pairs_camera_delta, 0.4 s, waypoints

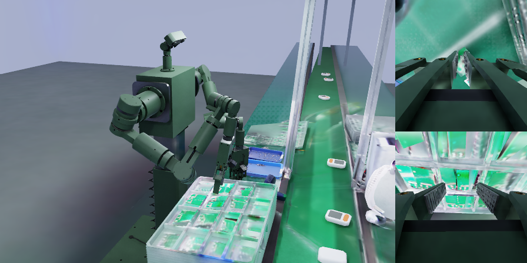R 83 225 1468, -15 91 38, -28 33 -90, 64. L 197 281 1801, 0 94 34, -82 19 -54, 12. Base. Head 0 51. Camera 901, 0 -94 -34

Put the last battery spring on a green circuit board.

R: position x=+0 y=+0 z=+0 rotation rx=-0.1 ry=+0.0 rz=+0.1 grip=-1 | L: position x=+0 y=-12 z=-4 rotation rx=+0.1 ry=+0.0 rz=+0.0 grip=+2 | base forward=+0 left=+0 turn_left=+0.0
